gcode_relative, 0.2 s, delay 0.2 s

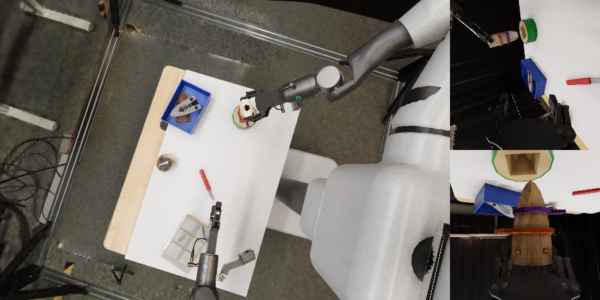R 308 -252 206, 74 37 -56, -42 91 4, 59. L 323 84 194, 12 -92 -36, 13 38 -92, 68. Camera 325 -62 927, 2 -6 -100, -97 -25 -1

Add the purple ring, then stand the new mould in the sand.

T1 G91 G1 X-0.4 Y-2.5 Z-4.3 A-1.0 B-1.2 C0.1 S17.9
T2 G91 G1 X0.0 Y0.0 Z0.0 A0.0 B0.0 C0.0 S68.4
